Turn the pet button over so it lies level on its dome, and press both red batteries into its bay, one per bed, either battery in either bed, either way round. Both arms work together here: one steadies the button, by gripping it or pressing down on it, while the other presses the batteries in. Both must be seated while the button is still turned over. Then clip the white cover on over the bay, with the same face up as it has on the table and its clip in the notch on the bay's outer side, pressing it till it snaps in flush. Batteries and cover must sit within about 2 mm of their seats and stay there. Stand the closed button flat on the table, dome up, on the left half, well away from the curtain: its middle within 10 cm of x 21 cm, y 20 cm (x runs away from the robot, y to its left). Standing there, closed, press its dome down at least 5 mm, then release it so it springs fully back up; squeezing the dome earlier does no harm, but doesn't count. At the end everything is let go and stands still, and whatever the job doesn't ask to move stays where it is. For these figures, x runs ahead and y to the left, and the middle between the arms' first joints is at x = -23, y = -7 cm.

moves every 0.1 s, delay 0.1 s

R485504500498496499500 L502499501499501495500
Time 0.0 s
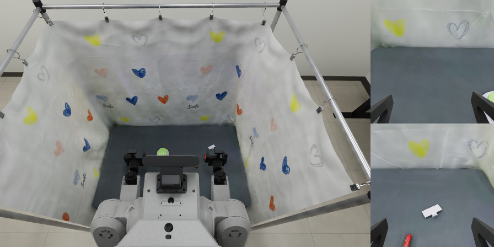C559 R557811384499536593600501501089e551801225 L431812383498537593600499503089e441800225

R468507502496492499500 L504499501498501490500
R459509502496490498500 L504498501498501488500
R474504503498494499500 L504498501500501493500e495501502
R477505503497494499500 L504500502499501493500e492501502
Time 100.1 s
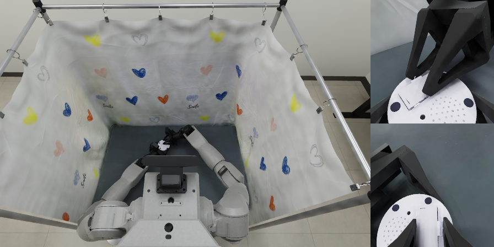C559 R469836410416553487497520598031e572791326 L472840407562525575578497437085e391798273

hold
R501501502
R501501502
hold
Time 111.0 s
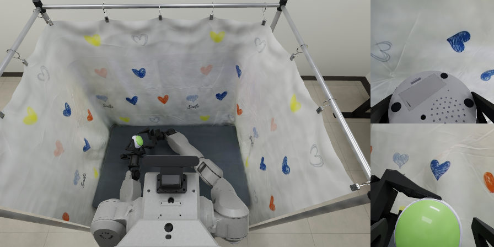C559 R435799396414465462469475592089e543790331 L431804397502486599457411488085e438805235

hold
R498502499
R496504497
R495505496
R497505497
R498503499
R499502500
R500503499
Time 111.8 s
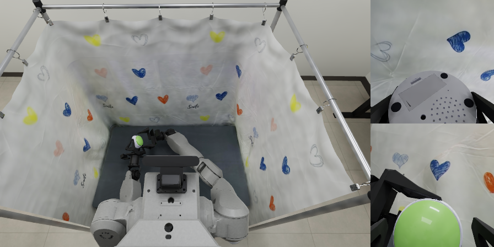C559 R434799396414465462470475592089e543790331 L431804397502486599457411488085e438805235

R499502499
hold
R500501500500500500460
R500502499500500500460
R500501500500500500460
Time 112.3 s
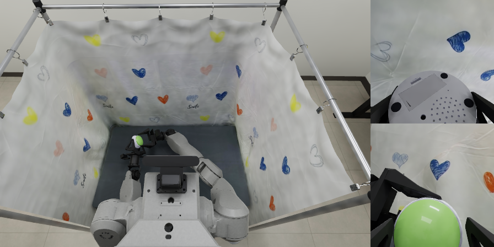C559 R435799395415465461469474591067e542790331 L431804397502486599457411488085e438805235

R499500501500501500460
R499500501500501500460
R500500501500500500460
hold
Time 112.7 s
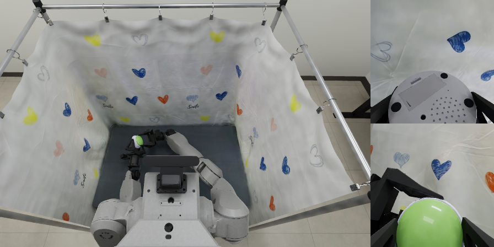C559 R434799395415465461469474591067e542790331 L430804397502486599457410488085e438805235

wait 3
L500499500500500500514
L500499500500500500505
hold
hold
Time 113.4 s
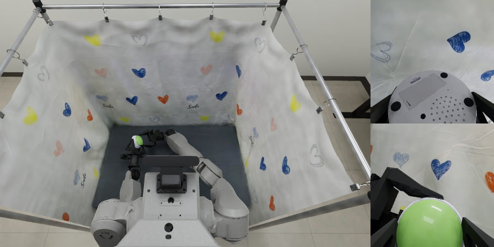C559 R434799395415465462469474592067e542790331 L430804397502486599457410488088e438804235

hold
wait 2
L499501485
L499503470
L499504474
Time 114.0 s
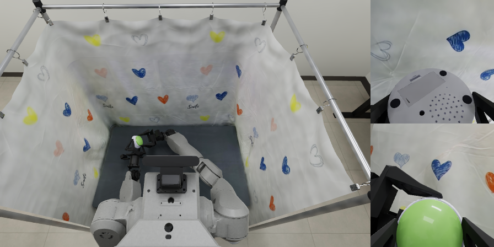C559 R434799395415465461469474591067e543790331 L431803393502485599457411487088e437803232

R500506499502500493490 L497505476499500503500
R501510498503500487490 L496502476499500506500
R503512496505498485490 L495490479499502511500
R504511497505498485490 L491483483498502515500
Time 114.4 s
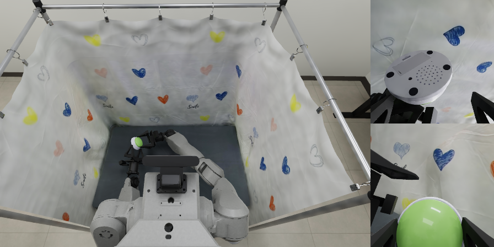C559 R433805394410481460464477591067e548790332 L430801382505486599466407488089e434799222

R503511497504498485490 L488480489498502518500
R502510495504498486490 L489478491498502519500e477492490
R500510496505498486490 L492477492498503519500e477492491
R500508497505499486490 L490477491498503518500
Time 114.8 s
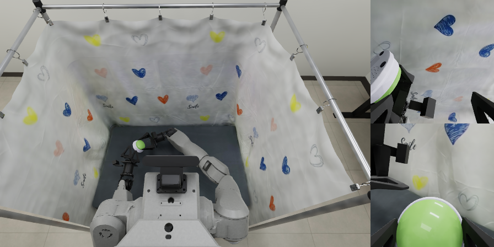C559 R434811392409501458458481589067e553788335 L426791380511488599488401489089e426795217

R500508497505499486490 L491480491498503518500
R500507496504498486490 L490480491498503519500
R500509495504498486490 L492479491498503519500
R499509496504498486490 L493478491498503519500
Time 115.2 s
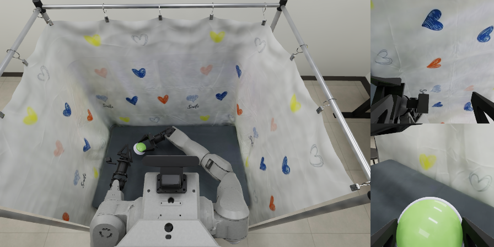C559 R434817390413522457453486587067e557785338 L423781376517493598513401491089e416791215

R500509496504498486490 L493478491498503519500e477488494
R499508497505499486490 L492478492498503519500e479489495
R497507496505499486490 L494488495498501511500
R496506494504498486490 L499500498498500503500
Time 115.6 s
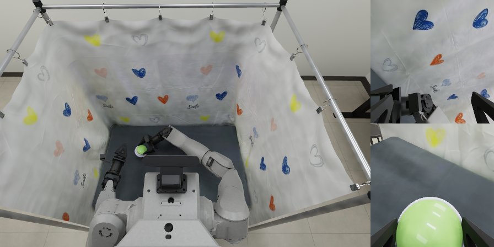C559 R434824388422545457449493586067e559782342 L421771373521498598536407491089e408788213

R497507494504498486490 L500506500
R498507496504498486490 L498507500
R498508496504498487490 L497506500e509504500
R496508495504497488490 L498506500e511505500
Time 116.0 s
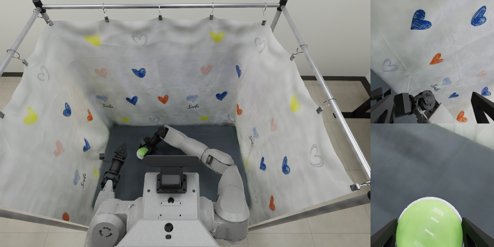C559 R435830386434563459447500585067e557779345 L421772373522500598535407492089e408787213

R496515495503498492490 L497504501
R496522496501499497490 L498501501
R498521498e490508493
R499516499e492508493
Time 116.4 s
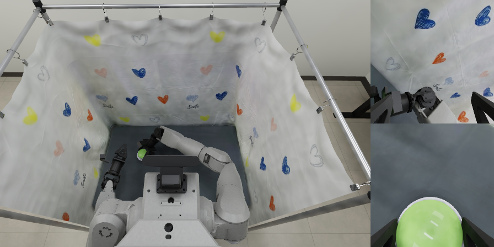C559 R434836386438567460446500584067e555778346 L421773373521500598535407493089e410788212

R498511496 Le511504501
R498507497 Le512505501
R497502497
R498500498
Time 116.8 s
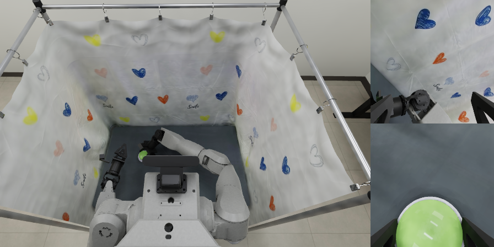C559 R434839385438567459446501584067e553780344 L420774373521501598535407493089e412789212

R499500499500499500514
R499500500500499500512
R499499500500500500511
hold
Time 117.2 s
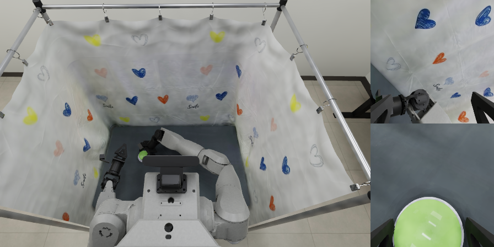C559 R434839386437566459446501584077e553780344 L421774373521501598535407493089e412789212

hold
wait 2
R500492501
R501486501
R501484501
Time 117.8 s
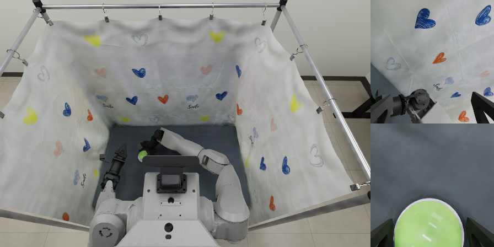C559 R433838384438567459446501584077e553780344 L421774373521501598535407493089e412789212

R502487504
R502490505 Le508503501
R501491502 Le510504501
R500491500
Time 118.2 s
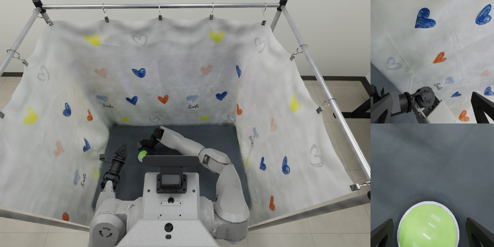C559 R434834385438567459446501584077e554779345 L421774373521501598535407493089e413789213

R500490500
R501490501
R501491501
R501494501500500500460
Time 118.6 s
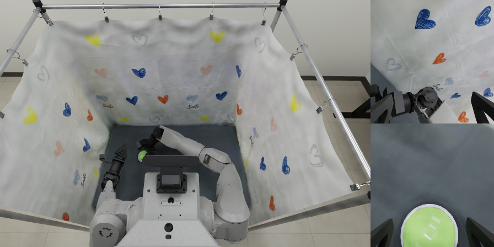C559 R434831385438567459446501584071e555778346 L421774373521501598535407493089e415790213

R501497501500500500460 Le507502501
R500498501500500500460 Le507502501
R500499501499500500460
R501499501499500500474
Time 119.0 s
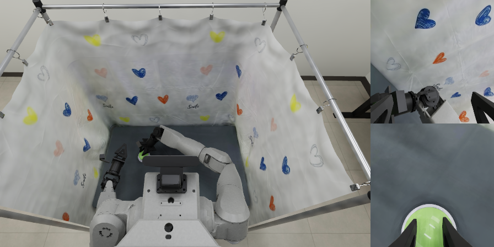C559 R434830385438567459445501584005e555778346 L421774373521501598535407493089e416790213

R500499501500500500491
hold
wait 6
R502507500
R503514499
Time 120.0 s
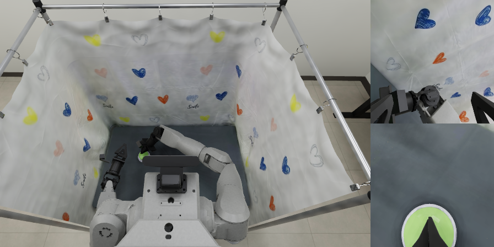C559 R434831386438567459446501584000e555778346 L421774373521501598535407493089e416790213

R503516499
R502512499
R502512496
R502510497
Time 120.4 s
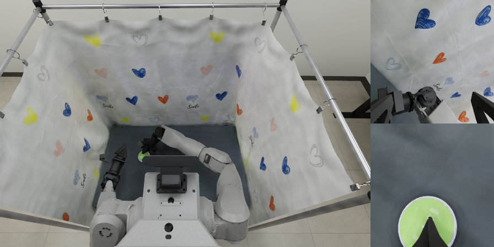C559 R436835387438567459446501584000e555778345 L421774373521501598535407493089e416790213

R502510497
R501509498
R502511497
R502512497
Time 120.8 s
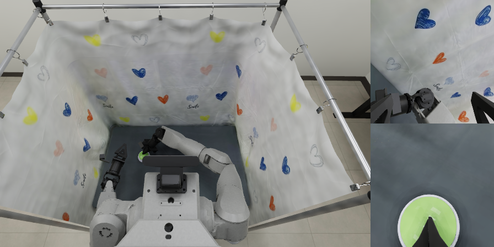C559 R436836387437566459446500584000e555779345 L421774373521501598535407493089e416790213

R502510497
R502508497
R502508497
R502508497
R502508497
R502507497
R502507497
R502507498
R501507497
R501507497
R502507498
R502507497
R502507498
R502507497
R502507497
R503489499
R504471501499501500500
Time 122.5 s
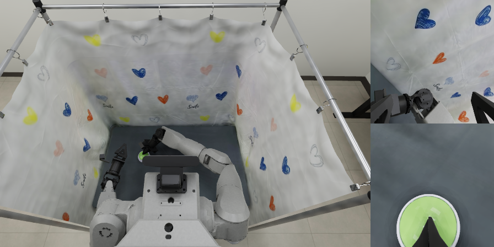C559 R436836387437567460446501584000e556779345 L421774373521501598535407493089e416790213

R510456505496500506540
R518450511493499512540
R524448519492500515540
R527451518491501515540
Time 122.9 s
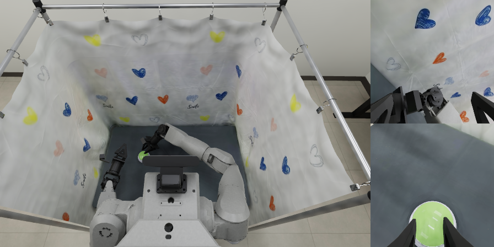C559 R441820388430555453445502584042e562778345 L421774373521501598535407493089e416790213

R516469511495500509540
R505488502499500504535
R499498496500499501518e498503497
R496496495500498501507
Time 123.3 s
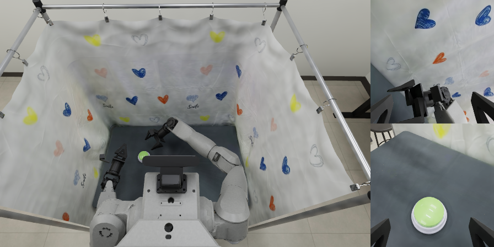C559 R447813393426548453447501585089e566777345 L421774373521501598535407493089e416790213

R496495497
R497493499
R499495501
R500496501
